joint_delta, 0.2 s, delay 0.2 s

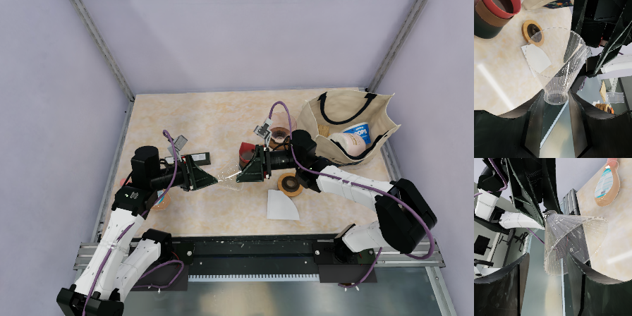R joints 39 79 42 33 -55 50, 178 35 250, -7 100 -3, 59 2 -81, 47. L joints -15 40 41 -27 46 -34, 171 122 245, 42 -85 -31, -42 -48 77, 29. Camera -172 16 942, 51 4 -86, 0 -100 -4

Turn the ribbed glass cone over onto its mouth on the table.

R425443456480427489501 L496547560366462589471
